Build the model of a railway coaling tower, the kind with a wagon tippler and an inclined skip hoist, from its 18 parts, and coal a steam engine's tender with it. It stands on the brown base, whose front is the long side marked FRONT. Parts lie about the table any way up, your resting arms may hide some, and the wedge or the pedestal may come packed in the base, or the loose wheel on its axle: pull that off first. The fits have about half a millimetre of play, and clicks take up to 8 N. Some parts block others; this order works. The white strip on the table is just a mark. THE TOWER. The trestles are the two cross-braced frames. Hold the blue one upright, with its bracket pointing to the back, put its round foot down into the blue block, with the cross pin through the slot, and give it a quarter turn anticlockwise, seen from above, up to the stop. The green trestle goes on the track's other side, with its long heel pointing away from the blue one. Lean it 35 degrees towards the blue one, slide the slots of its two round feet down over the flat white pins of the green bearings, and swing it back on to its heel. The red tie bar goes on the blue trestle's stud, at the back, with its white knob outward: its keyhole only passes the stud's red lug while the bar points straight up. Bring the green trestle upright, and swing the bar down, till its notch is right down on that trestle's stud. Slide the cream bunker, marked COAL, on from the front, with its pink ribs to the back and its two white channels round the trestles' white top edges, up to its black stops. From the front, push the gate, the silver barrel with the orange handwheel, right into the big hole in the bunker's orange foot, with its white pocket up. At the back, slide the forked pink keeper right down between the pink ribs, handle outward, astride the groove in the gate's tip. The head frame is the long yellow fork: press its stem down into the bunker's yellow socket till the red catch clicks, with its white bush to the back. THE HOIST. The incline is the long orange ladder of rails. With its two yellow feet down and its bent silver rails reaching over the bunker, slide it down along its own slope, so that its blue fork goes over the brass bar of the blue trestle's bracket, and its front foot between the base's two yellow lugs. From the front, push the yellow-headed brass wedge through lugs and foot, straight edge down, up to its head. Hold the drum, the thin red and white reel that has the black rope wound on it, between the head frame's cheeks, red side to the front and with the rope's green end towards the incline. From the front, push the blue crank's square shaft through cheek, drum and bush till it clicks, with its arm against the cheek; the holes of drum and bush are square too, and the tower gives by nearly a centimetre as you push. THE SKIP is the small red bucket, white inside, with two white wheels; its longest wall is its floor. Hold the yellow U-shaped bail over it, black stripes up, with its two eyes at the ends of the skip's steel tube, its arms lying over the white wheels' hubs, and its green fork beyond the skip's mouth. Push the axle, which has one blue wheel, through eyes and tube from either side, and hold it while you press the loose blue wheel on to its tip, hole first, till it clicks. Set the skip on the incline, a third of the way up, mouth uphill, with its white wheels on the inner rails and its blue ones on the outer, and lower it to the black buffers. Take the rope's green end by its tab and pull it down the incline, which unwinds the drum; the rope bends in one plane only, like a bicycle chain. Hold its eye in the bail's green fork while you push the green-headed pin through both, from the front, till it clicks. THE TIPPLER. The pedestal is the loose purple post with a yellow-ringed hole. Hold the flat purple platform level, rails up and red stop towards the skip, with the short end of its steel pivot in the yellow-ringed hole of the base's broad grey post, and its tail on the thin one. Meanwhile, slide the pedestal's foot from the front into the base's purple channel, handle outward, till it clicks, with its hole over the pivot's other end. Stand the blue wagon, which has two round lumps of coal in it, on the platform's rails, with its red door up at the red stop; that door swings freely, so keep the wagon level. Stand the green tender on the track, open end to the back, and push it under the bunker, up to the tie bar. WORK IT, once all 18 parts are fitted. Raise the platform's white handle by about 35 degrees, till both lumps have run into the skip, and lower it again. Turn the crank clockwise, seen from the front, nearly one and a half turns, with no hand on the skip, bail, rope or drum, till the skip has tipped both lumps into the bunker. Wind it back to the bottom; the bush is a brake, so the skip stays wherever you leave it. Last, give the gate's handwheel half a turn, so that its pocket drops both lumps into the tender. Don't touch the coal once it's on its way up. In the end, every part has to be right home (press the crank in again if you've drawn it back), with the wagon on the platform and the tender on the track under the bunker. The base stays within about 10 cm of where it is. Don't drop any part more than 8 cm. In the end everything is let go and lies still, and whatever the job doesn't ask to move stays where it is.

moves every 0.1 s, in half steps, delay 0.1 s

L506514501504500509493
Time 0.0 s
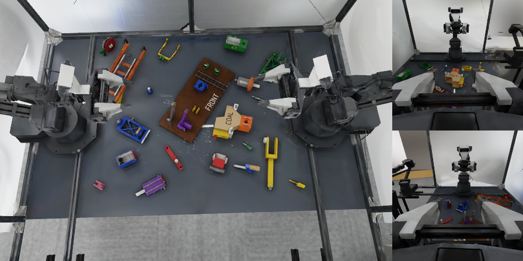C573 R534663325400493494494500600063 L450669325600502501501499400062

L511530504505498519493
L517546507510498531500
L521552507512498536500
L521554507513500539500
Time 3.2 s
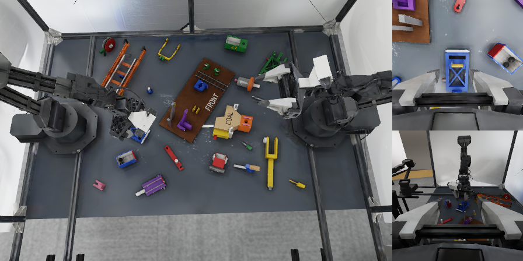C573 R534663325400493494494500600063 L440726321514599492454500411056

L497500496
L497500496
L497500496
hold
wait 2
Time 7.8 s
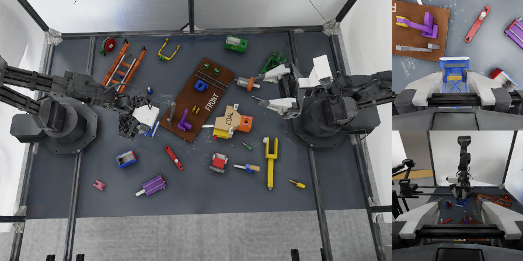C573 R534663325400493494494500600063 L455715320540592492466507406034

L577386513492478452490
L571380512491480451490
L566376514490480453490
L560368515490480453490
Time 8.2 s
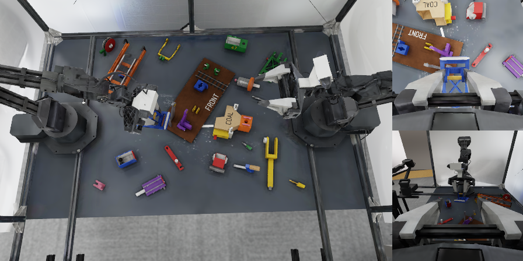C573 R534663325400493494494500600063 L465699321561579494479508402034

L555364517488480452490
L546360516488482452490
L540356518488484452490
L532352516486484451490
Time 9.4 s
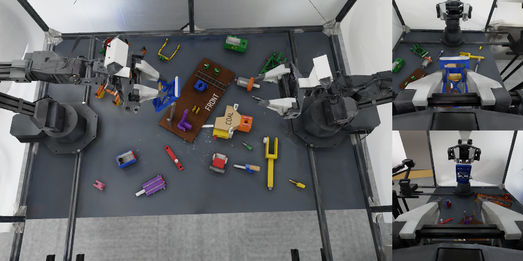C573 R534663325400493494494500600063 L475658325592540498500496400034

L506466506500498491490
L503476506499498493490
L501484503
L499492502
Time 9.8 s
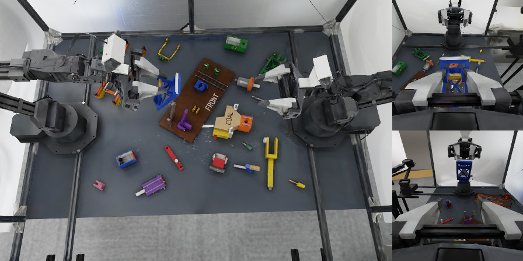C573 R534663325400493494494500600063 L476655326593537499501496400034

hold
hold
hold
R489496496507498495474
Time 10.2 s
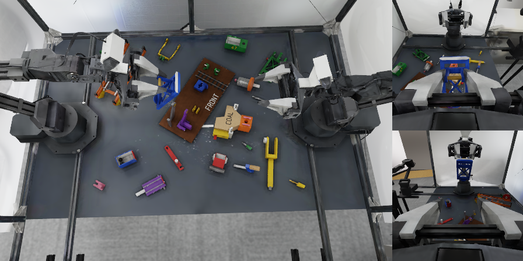C573 R534663325400493494494500600063 L476654326593536499501496400034

R478490490517498491474
R462478486527496485486
R453472481531494481500
R450472479534494480500
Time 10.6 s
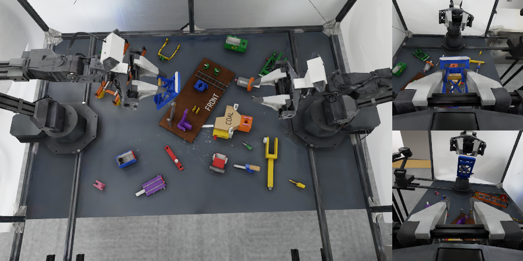C573 R529662324400504492491485599038 L476654326593536499501495400034

R450470479538494482500
R449470481536494481500
R451470482538496482500
R453470485539496483500
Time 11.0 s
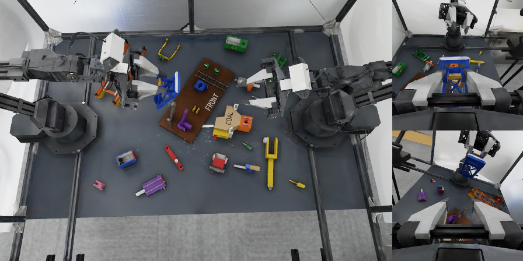C573 R520660322403521490483465592038 L476654326593536499501495400034

R455470486541496484500
R456468489541496484500
R457468492540496486500
R457468492537496487500
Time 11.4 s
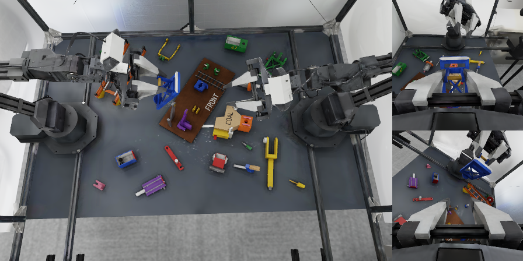C573 R511658320406535495476445580038 L476654326593536499501495400034

R458468493538496485500
R460466494538496485500
R461468496537498484500
R463464497536498486500
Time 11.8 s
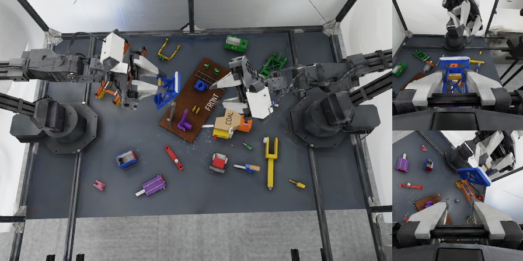C573 R503656320412547504466431563038 L476654326593536499501495400034

R464466498537498484500
R466464499537498484500
R468464500537500484500
R470462500537500484500
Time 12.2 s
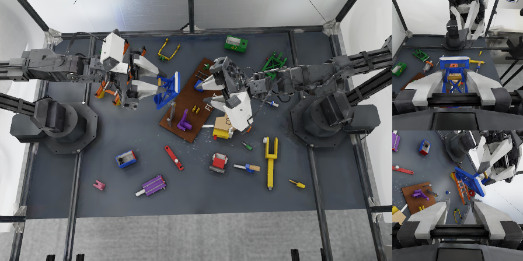C573 R497654321418555514456424547038 L476654326593536499501495400034

R471464498537500484500
R475462500537502484500
R478462502535504483500
R481460501535504483500
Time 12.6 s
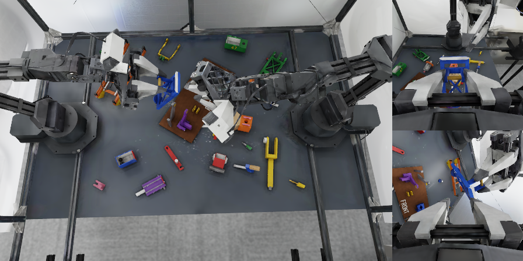C573 R490652321428562530444422526038 L476654326593536499501495400034

R485460498535504483500
R489460499534506480500
R493460496531506481500
R500460496530508480500
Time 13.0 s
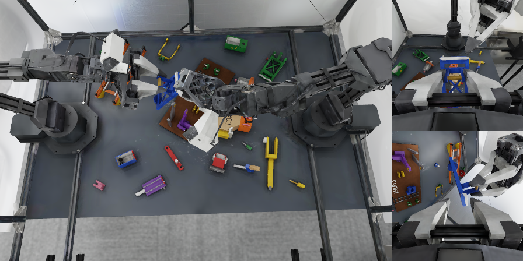C573 R486650321439565546432428511038 L476654326593536499501495400034

R504462493531510478500
R513464489529512477500
R518466487529514477500
R515472494518510487500
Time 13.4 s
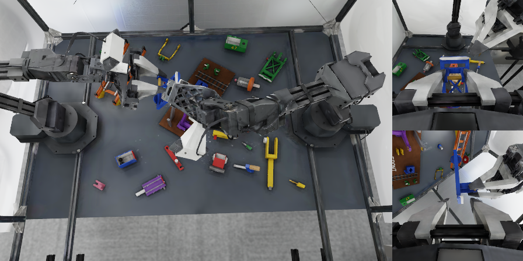C573 R485649319454564562420440502038 L476654326593536499501495400034

R511478504509506496500
R508478514
R506480517501502503500
R507480520501504503500
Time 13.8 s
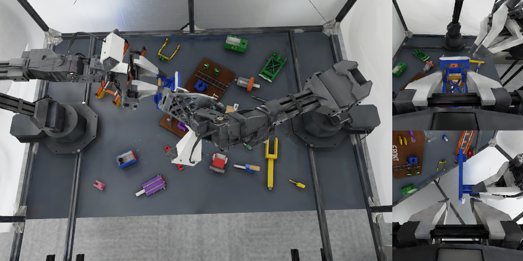C573 R485650319458563565417444501038 L476654326593536499501495400034

R505480519
R507476516502502505500
R511470513501502507500
R512470511499502506500
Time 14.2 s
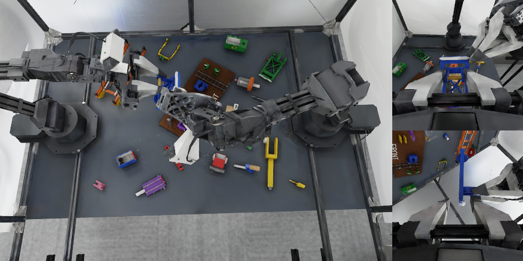C573 R484651320459563566416445501038 L476654326593536499501495400034

R512472511499502506500
R512470511499502506500
R512472511499502506500
R511474509
R508482507
R505488503
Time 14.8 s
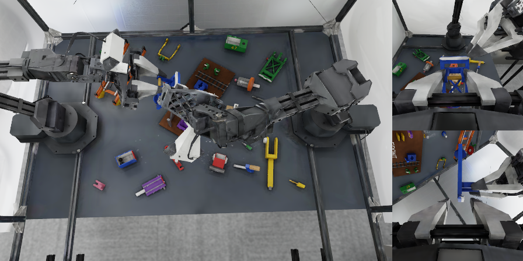C573 R485649321459562566417444502038 L476654326593536499501495400034

R502494501
R502496501
hold
hold
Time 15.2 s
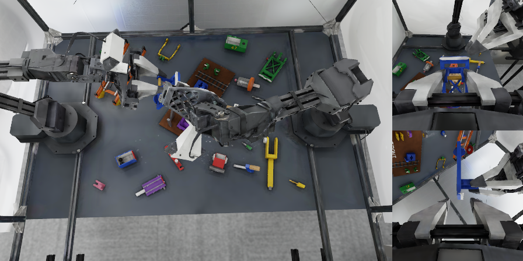C573 R485648321458562566418443502038 L476654326593536499501495400034

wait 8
R495506509
R492512518501500503500
R487518523
R487522523
R488520518
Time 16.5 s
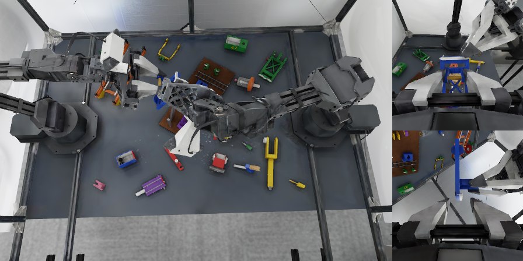C573 R484650325457561566419442502038 L476654326593536499501495400034

R490518513
R492516509
R493514508
R494516506
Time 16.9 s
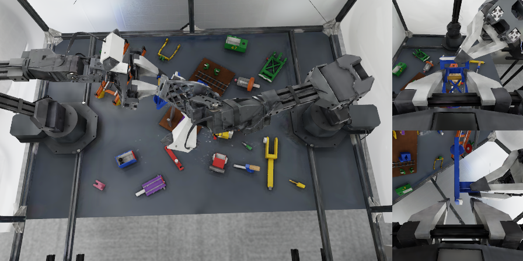C573 R482652327457561567419442501038 L476654326593536499501495400034

R493514508
R493516508
R494512506
R497510501
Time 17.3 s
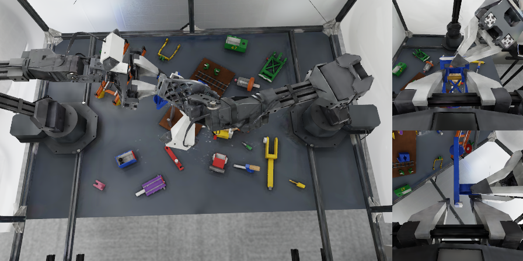C573 R481653329457561567419442501038 L476654326593536499501495400034

R498510499
R499508497
R499510497
R499508497
R499506497
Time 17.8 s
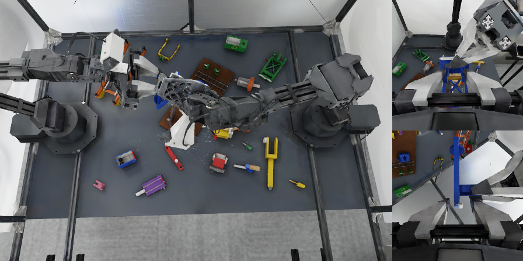C573 R481653329457561566419442502038 L476654326593536499501495400034

R499504497
R499504497
R499504497
R499504497
hold
R499502497500500500463
R499500497500500500463
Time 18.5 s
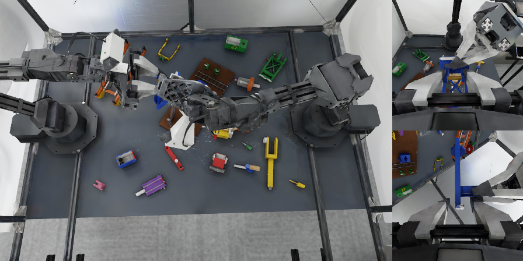C573 R481654329458562566419442502023 L476654326593536499501495400034

R500500500500502500478
R500500500500500500488
R500500500500500500488
R499500502500502500488
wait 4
L501500498500500500514
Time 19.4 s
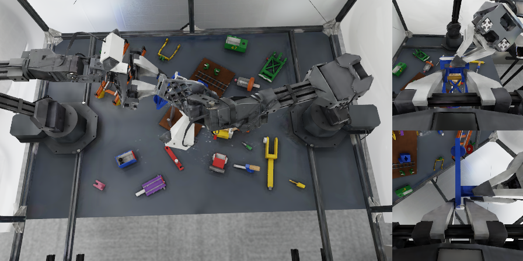C573 R481654329458562566419442502013 L476654326593536499501495400034

L502500501500500500510
L502502501502500501508
hold
hold
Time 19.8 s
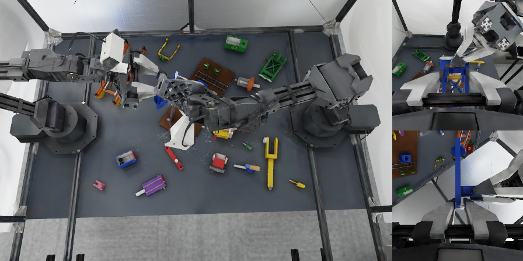C573 R481654329458562567419442503013 L476654326593536499501496400043

hold
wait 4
L487492499
L472488501
L448480507499500502500
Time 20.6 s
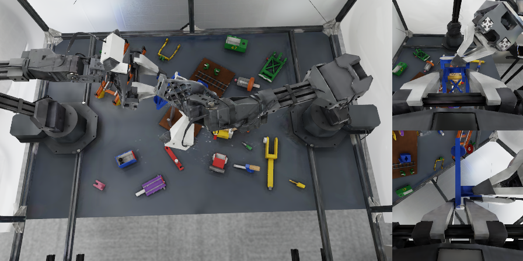C573 R481654329458562567419442503013 L474653326593536499501496400043

L429482516500498504500
L444492514
L443508523503496511500
L437518531504496518500
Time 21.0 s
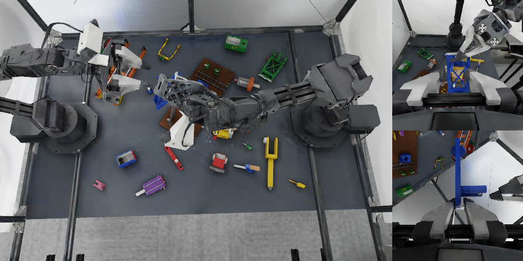C573 R481654329458562567419442503013 L464648328593537501502496400043

L426520541504494521500
L426520539502498524500
L423518530502504529500
L452512528499514534500
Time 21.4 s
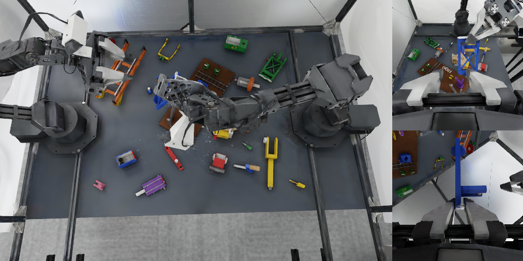C573 R481654329458562567419442503013 L451651336587550504504501400043

L480504528496520532500
L519506536491526532500
L543514542488528530500
L540510531489520519500
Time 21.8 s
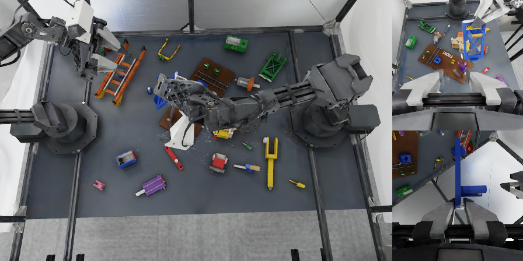C573 R481654329458562567419442503013 L451652343575566492490499401043

L541516532489518515500
L548520536490520513500
L554524546488520514500
L551530549486520513500
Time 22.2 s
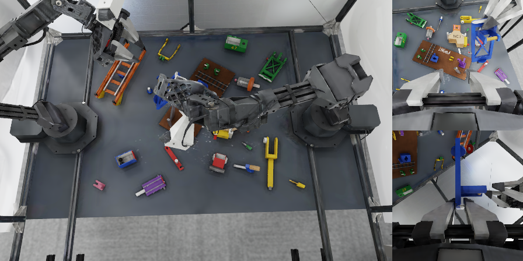C573 R481654329458562567419442503013 L460655350566572480480492402043

L548532550487520511500
L545534550487518511500
R499514511500502496490 L542538548486518508500
R501526523500506491490 L538540547485518506500
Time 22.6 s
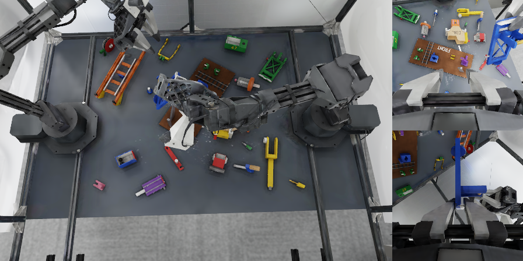C573 R481654329458562567419442503013 L468663360557576468470483406043

R499538534501510487490 L535540547486518504500
R504552546499514481490 L532544545486518501500
R507560552499518477490 L528546543487516499500
R509566558500518475490 L527546542487516499500
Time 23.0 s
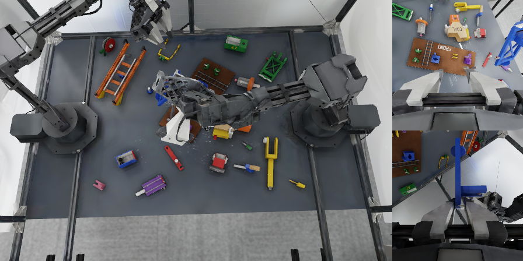C573 R481660335468565569415448509013 L475673370551575457462475411043

R511566559500518475490 L521550539485514498500
R514566556498518476490 L519552536486514497500
R519566556499518474490 L517552535489514496500
R522564556499518474490 L515554531490512494500
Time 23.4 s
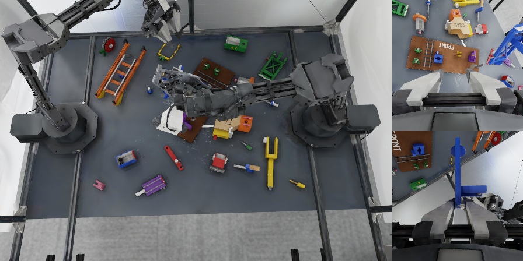C573 R483670345484568571411459519013 L479685378546572448456468416043

R524562555497518473490 L513556526490510494500
R525564553497518473490 L514556524491508492500
R528562552496520475490 L512558520493506492500
R529560551496518475490 L509560517493504492500
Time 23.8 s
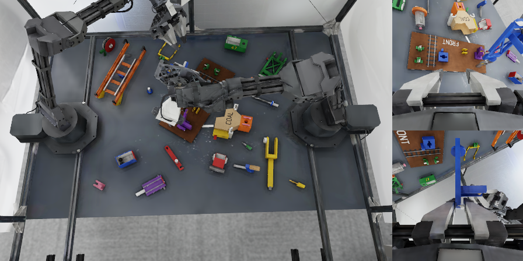C573 R486680354501570571409471530013 L481698384544569442451464420043

R532558550494518474490 L508558514495504493500
R534558549494518474490 L506562510495504493500
R537556548494518474490 L503564506495502493500
R538556547494518474490 L504564505495502493500
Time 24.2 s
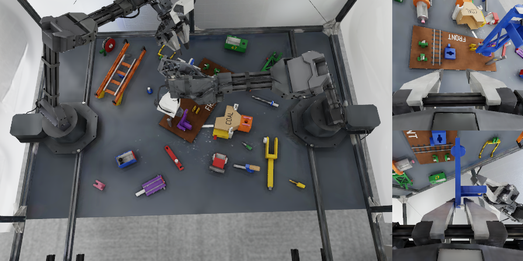C573 R490689362517571568410483540013 L483712387545567441449464422043

R540556543493518476490 L500554500496502495500
R540554539492516477490 L497540496
R534548533493514480490 L497526494
R531540527495512481490 L495518493495500497500
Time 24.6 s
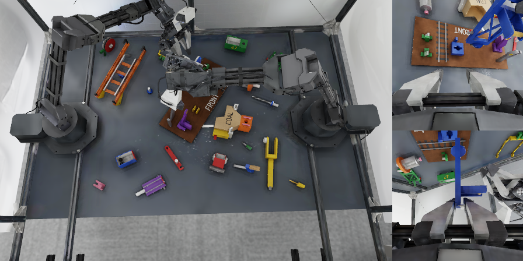C573 R495697370531571564413493550013 L484723388545566440448465422043

R525528516496508486490 L495506493495500497500
R517526507497504489490 L495496493
R512526502497502494490 L496488491
R510526499497502494490 L496486491
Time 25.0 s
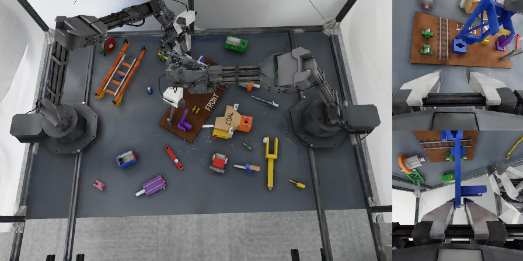C573 R497702371536570562415498552013 L484725389545566440449464422043

R509526500 L496486491
R511522501 L497486494
R511524501 L497484496
R511524501 L498484499
